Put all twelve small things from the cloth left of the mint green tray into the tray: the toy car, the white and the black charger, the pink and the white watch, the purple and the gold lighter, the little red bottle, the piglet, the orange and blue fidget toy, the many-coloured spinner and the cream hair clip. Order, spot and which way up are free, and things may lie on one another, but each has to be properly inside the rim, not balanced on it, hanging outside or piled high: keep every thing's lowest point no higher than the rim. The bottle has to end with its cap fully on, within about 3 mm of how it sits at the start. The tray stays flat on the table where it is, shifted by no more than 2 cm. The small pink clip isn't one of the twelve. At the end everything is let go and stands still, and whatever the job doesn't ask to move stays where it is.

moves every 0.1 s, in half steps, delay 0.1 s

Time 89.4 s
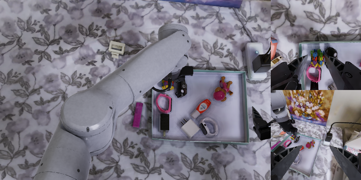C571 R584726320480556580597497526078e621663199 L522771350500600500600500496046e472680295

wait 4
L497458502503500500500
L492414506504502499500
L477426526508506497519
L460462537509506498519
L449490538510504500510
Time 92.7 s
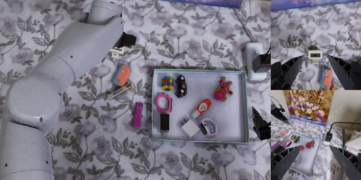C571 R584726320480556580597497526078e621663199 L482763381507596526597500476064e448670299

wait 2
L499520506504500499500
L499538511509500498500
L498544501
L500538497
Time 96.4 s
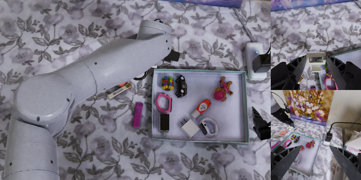C571 R584726320480556580597497526078e621663199 L515758366508595530596500474049e453670300

L560500473
L560500473500502500490
L558500474
L560500475
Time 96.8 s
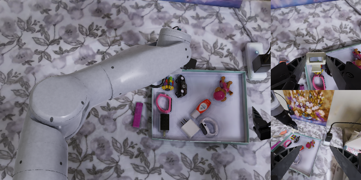C571 R584726320480556580597497526078e621663199 L526758361508595530596500473049e460671300

L558500474499502498490e537520491
L558500474e538520490
L559502471
L557506475500502500490
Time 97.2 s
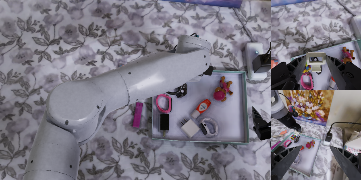C571 R584726320480556580597497526078e621663199 L538758356509595530596500472049e468674298

L554514475
L536530484
L518540491
L506538495
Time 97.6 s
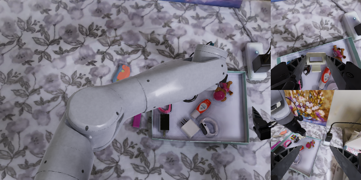C571 R584726320480556580597497526078e621663199 L547762352509595530596500471049e476676296

L505520496
L502516499
L498518501
L499522498e505518491
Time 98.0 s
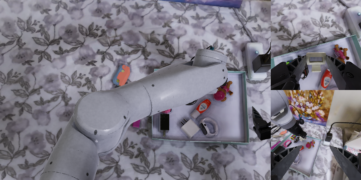C571 R584726320480556580597497526078e621663199 L548767351509595530596500471049e479679294

L500518500e505518491
L503514495
L502512499
L500512500
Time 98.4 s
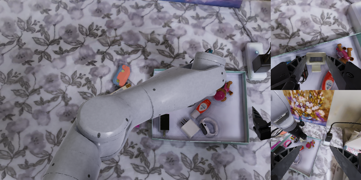C571 R584726320480556580597497526078e621663199 L548770351509595530596500471049e480681293

L500512500
L500508500
L500504500500502500514
L500502500500502500510
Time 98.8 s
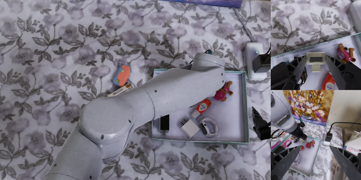C571 R584726320480556580597497526078e621663199 L548772351509595530596500471049e481682292

L497502500500500500507
hold
hold
hold
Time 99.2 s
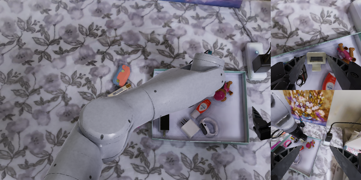C571 R584726320480556580597497526078e621663199 L548772351509595529596500470058e480681293

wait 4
L497454500500502500500
L494410499498506501500
L475418504499514498468
L452454500497520500468
L435486496496518501481
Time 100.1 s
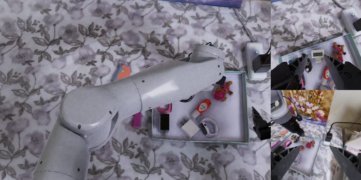C571 R584726320480556580597497526078e621663199 L544760350511596527593500464037e471677297

L437494494496518501500e428498506
L434500494497518502500e431498504
L438500493496516501500
L435500493497518502500
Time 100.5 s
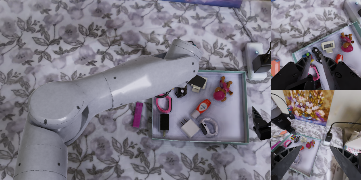C571 R584726320480556580597497526078e621663199 L529759348513597522587500450027e455675298

L435500496497518502500
L434500494497518502500
L434500494497518502500e450464501
L435500493497518502500e456456502
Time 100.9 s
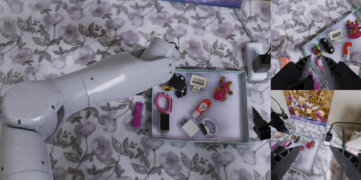C571 R584726320480556580597497526078e621663199 L517760346515597517579498438027e444672298

L430498499499518506500
L432500495498518507500
L434500494498518504500
L437502494497518502500e468460495
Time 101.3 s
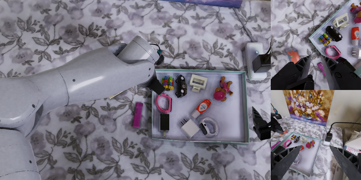C571 R584726320480556580597497526078e621663199 L505760345514598514570500429027e436666297

L434504494497516505500e475454497
L456500502501510504500
L466504499500508503500
L465510495498512501500e496472501
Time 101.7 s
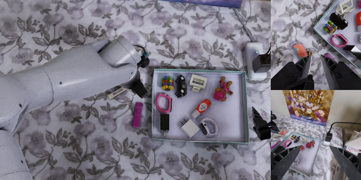C571 R584726320480556580597497526078e621663199 L495761344513599511563500422027e431660296

L462510497500510503500e500468503
L473504504501506504500
L484504500500506503500
L483506501498506501500
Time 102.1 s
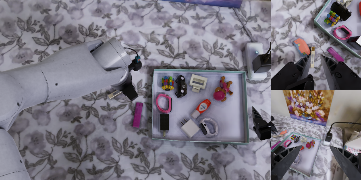C571 R584726320480556580597497526078e621663199 L489763343513599509558500418027e430656296

L483506501498504501500e508480504
L483504504501504502500e509478505
L487502503
L490502500501504502500
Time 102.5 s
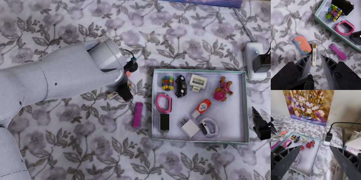C571 R584726320480556580597497526078e621663199 L486765343512599508555500417027e431654297

L492504499498504501500
L490504500
L490502503500502500500e508486504
L496500501e508486504
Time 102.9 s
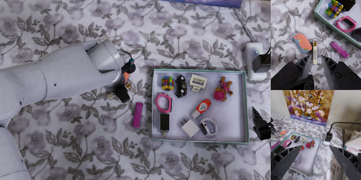C571 R584726320480556580597497526078e621663199 L484766342512599507553499415027e431653297

L498496504
L502498503
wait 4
L500514503
L500530503
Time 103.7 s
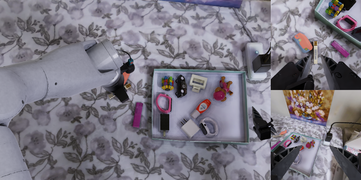C571 R584726320480556580597497526078e621663199 L484767343513599508553500415027e433653297

L498534497
L498530497
L499524498
L499522498
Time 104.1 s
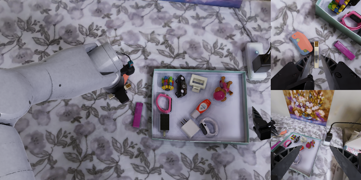C571 R584726320480556580597497526078e621663199 L483772343512599507553500415027e434655298

L499512498501502502474
L499506498501502502474
L500502497500500500488
L500502497500500500488
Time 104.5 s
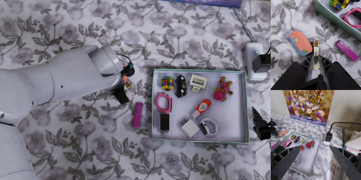C571 R584726320480556580597497526078e621663199 L483774343512599508553500415013e435657298

L500502497500500500488
hold
L500470497
L500440497
L513420507
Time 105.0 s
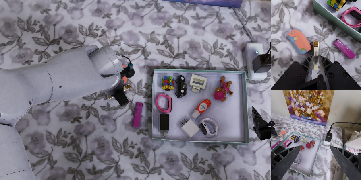C571 R584726320480556580597497526078e621663199 L483769341512599507552500415013e433654298

L527418504
L520450502
L508480504
hold
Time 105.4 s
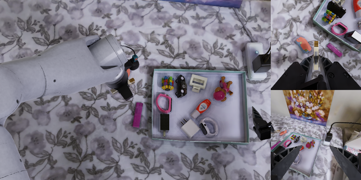C571 R584726320480556580597497526078e621663199 L486759342512599508552500415013e432648297

hold
L500498503
L500498503
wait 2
L523498494500498500490
L547498485500494500490
L563502476
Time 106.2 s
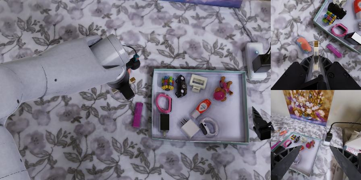C571 R584726320480556580597497526078e621663199 L489758342511599508555501416013e433648297

L561504474499496498490
L560504475499494498490e541496513
L560502475498496501490e546492512
L555502479500498503490
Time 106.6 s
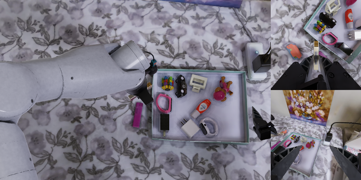C571 R584726320480556580597497526078e621663199 L501758337512599508559500419013e439649299

L559502478500496500490
L559502478500494500490
L561502477500496497490
L559502478500496497490e548498505
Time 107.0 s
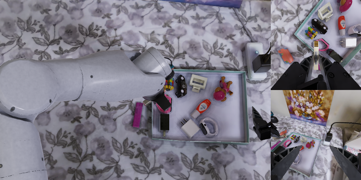C571 R584726320480556580597497526078e621663199 L512758333510599509562500421013e447650301

L559504478500494500490e552496504
L556502484501496502490
L558502479500496500490
L558510479500494500490
